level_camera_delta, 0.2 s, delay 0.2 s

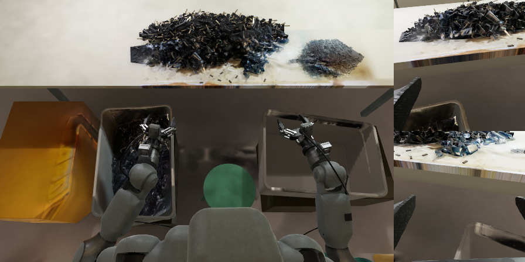R 384 960 489, -25 30 92, 97 2 26, 100. L -163 945 492, 13 26 96, 99 -1 -13, 100. Camera 1046, -1 91 40, 100 1 0

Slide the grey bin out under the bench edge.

R494541513489509498488
